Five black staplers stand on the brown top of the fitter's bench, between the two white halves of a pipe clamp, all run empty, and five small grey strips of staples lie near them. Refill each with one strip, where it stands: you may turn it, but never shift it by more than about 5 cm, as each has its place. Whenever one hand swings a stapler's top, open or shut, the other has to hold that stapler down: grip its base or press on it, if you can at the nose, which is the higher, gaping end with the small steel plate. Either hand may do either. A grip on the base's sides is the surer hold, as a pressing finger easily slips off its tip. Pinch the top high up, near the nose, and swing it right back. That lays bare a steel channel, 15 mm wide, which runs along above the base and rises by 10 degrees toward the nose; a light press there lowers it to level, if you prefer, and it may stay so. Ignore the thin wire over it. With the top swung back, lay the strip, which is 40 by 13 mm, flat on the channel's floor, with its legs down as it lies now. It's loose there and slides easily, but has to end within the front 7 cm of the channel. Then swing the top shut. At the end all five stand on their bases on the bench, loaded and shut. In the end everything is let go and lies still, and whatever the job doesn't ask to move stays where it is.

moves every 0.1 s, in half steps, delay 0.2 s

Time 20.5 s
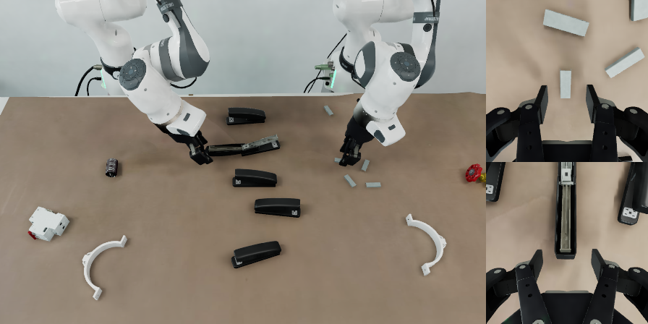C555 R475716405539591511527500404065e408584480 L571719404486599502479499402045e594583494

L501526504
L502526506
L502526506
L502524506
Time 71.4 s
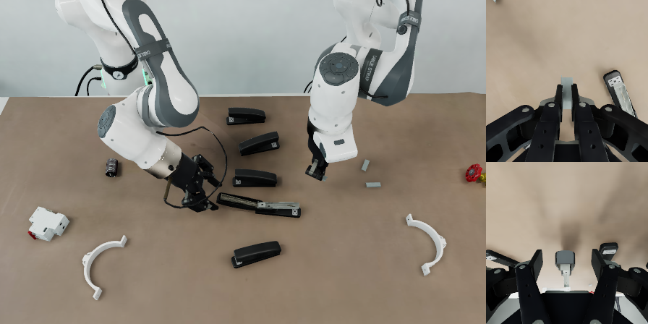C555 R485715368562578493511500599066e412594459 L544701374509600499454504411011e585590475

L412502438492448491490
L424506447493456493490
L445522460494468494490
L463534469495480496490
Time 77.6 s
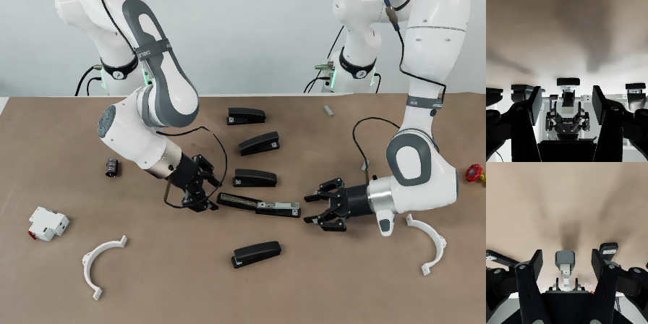C555 R485715368562578493511500599066e412594459 L540719362416554510488500401058e600608448

hold
hold
hold
hold
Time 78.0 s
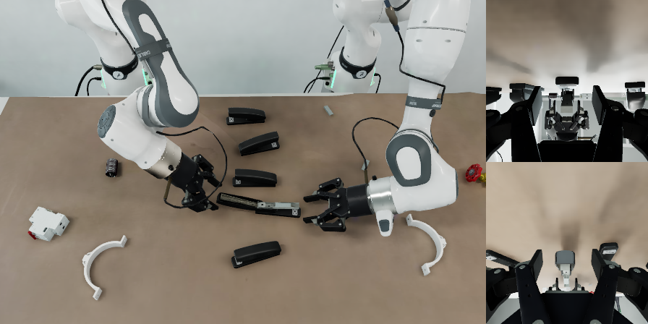C555 R485715368562578493511500599066e412594459 L539719362415553510489500401058e600608448

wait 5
R502502499 L494502502
L487502502
R502504499 L485502503
R502506499 L482504502
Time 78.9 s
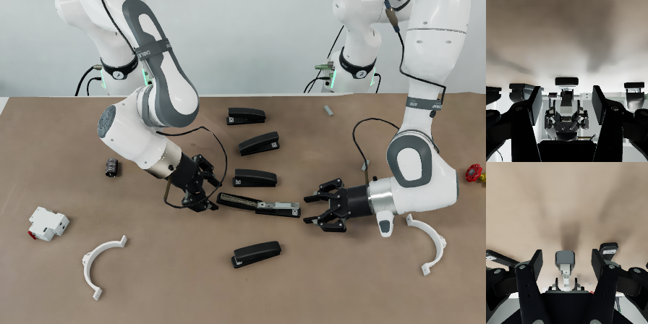C555 R485715368562578493511500599066e412594459 L539719361415552510489500401058e600608447

R503506498 L479506501
R503508498 L481508500
R503508498 L481510500
R503510498 L480510499
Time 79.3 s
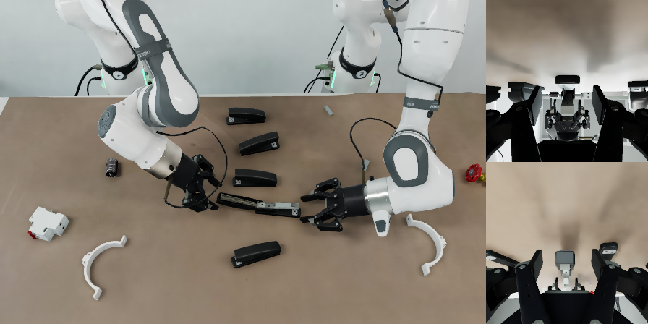C555 R485715368562578493511500599066e412594459 L537719362415552510488500401058e599608447

R503510498 L483510497
R503512498 L485512495498496497491
R503512498 L485514495498496497491
R502512496 L490514495498496497488
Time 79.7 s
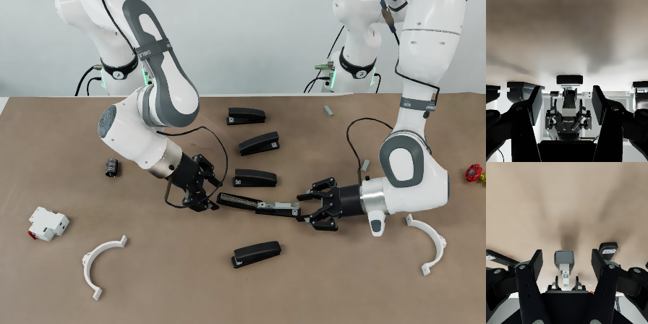C555 R485715368562578493511500599066e412594459 L535719363415551511488501401057e598608447

R502512496 L492516495
R502512496 L495512496
R502512496 L495510496
R502510496 L497508495
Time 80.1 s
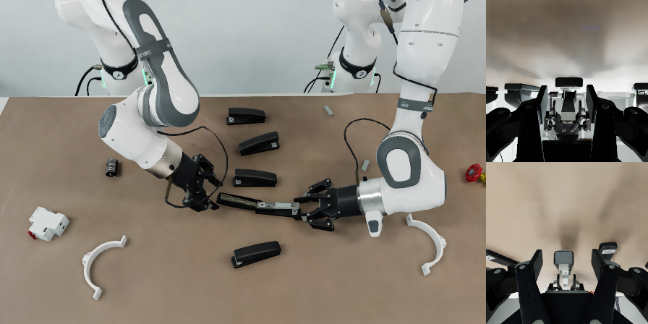C555 R485715368562578494511500599066e412594459 L534720363415551511488501401045e598609447

R503508493 L497508495
R503502493 L496506498
R505500492 L497504499
R505496492
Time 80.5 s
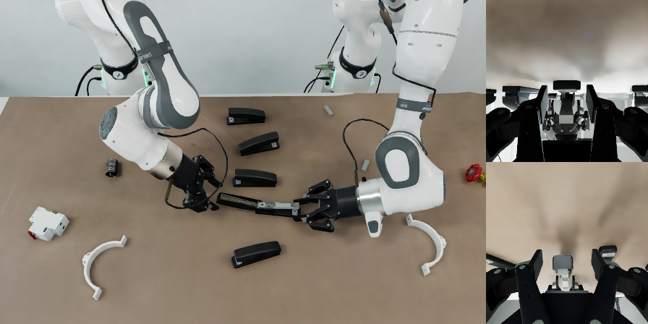C555 R485717369561579494511499599066e412594458 L534721362415552509489500401045e598609447

R506496494
R504498495 L502500503
R503500498 L502500503
R502500499 L502500503
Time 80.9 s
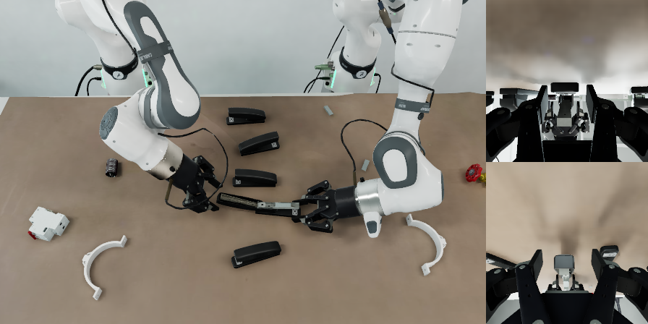C555 R485716368561579493511500599066e412594458 L533721362415553509489500401045e597609446

L502500503
L502500503
hold
hold
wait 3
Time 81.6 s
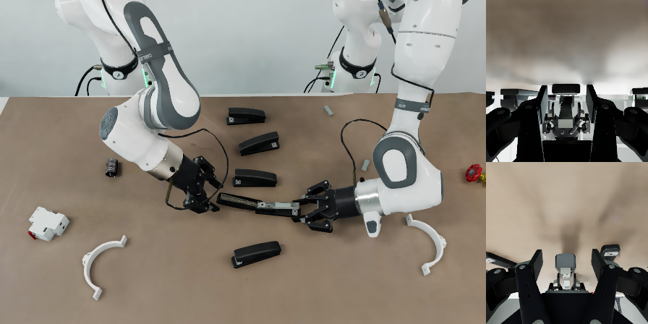C555 R485716368562578493511500599066e412595458 L533721362415553509489500401045e597609446

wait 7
R500500500500500500460 L501498502500500500460
R500500500498500501460 L501498502500500500460
R500500500498500501460 L501498502500500500460
R500500500500500500460 L501498502500502500471
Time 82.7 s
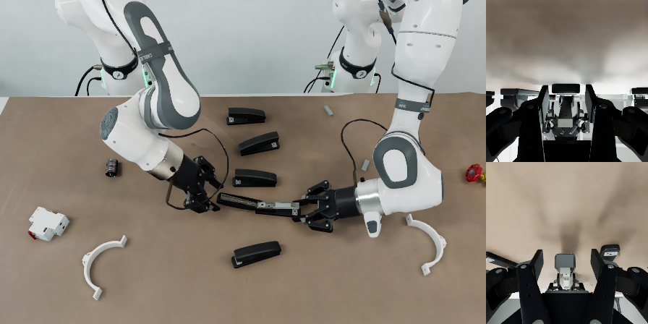C555 R486716368562578493511500599048e412595458 L533721362415552509489500401029e598609446

R497500499501500502467 L501498502500502500471
R498502501501500502474 L501498502502502499471
R498502501501500502474
R498500501501500502474
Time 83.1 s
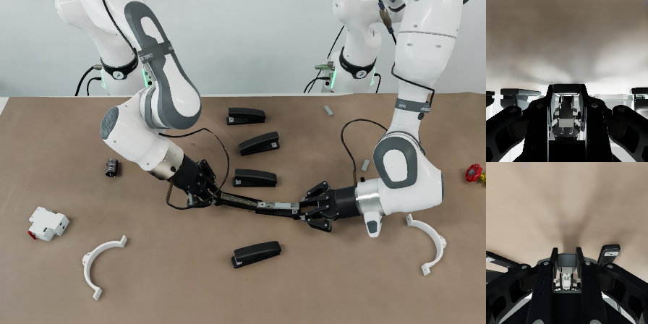C555 R486716368561579493511500599026e412595458 L533721362415552509489500401029e598609446

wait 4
R498490501502500511490
R498480501504500521490
R501464502504502536490
R504450502505502544490
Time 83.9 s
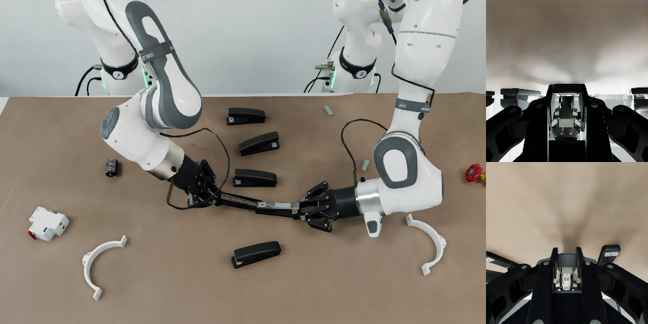C555 R486716367559581494511500599026e413594459 L533721362415553509490500401029e598609447

R508442502504502550490
R512440500504502550490
R517440496506500549490
R520440494506500549490
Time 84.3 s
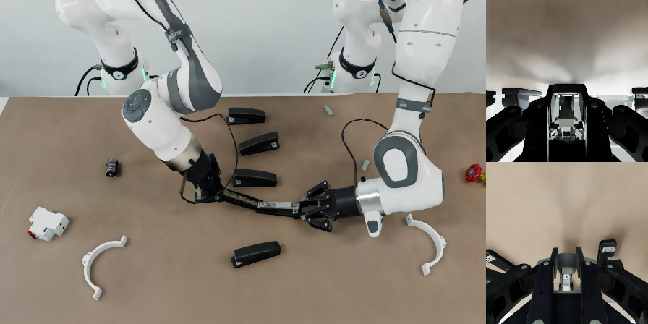C555 R487710368536593496511500599026e417593462 L534721362416553510488500401029e598609447

R531436489504500536490 L498502497
R544436483501500523490 L501506494
R558440479500500512490 L502508492
R568442480 L500510493
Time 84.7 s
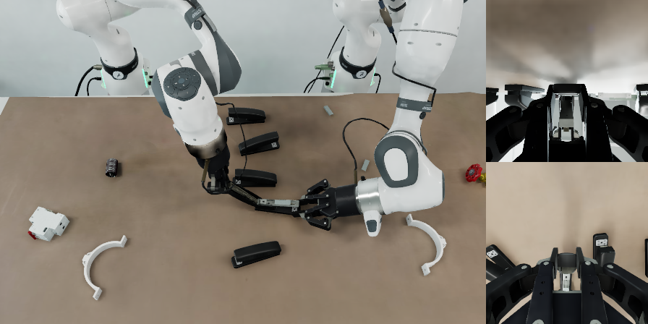C555 R490702369516599498511500599026e420594464 L533720363415552511487501401029e598609447

R575448480 L498508494
R582454480 L497508495
R589464480 L495508496
R597472480 L493508497
